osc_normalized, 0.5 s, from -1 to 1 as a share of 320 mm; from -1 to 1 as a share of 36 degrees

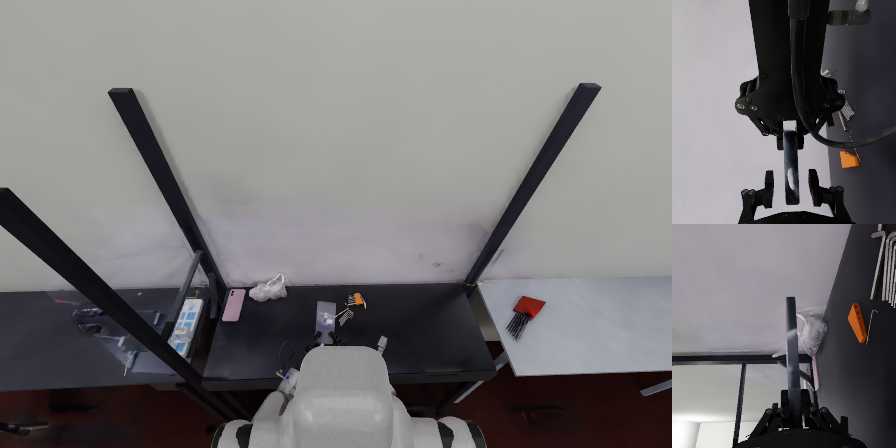R 364 30 109, 78 62 -1, -1 0 -100, 13. L 357 80 109, 87 -49 0, 0 0 -100, 37. Camera -83 18 1174, 69 0 -72, 0 -100 0

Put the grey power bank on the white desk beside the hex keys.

[0.006, -0.198, -0.006, 0.029, -0.031, -0.074, 1.00, -0.121, 0.071, 0.001, 0.000, 0.000, 0.000, -0.10]
